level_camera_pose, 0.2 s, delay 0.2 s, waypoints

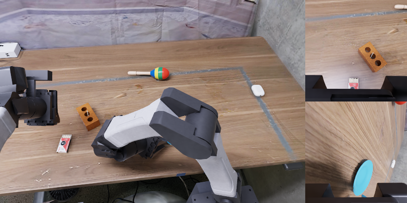R 44 660 345, 52 61 60, 39 -79 47, 23. L -311 557 369, 2 78 62, 100 -1 -1, 32. Camera 699, 1 78 63, 100 -1 0
R511665336552561560539421547023 L422639342502578562600499499032

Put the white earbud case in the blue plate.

R536645346549583526566446552023 L422639342501578562600499499033
